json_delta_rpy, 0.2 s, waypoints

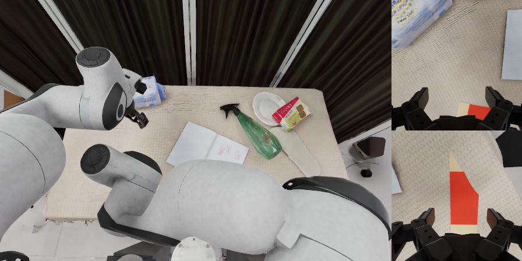R 305 261 92, 0 0 -100, -84 54 0, 79. L 507 286 187, 2 4 -100, -38 -92 -5, 85. Camera 199 33 862, 39 3 -92, 7 -100 0

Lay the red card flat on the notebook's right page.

{"right": {"position": {"x": -9.7, "y": 8.7, "z": -45.9}, "rotation": {"roll": 0.2, "pitch": 0.1, "yaw": 0.1}}, "left": {"position": {"x": -0.8, "y": 0.0, "z": 1.0}, "rotation": {"roll": -0.1, "pitch": -0.1, "yaw": -0.6}}}
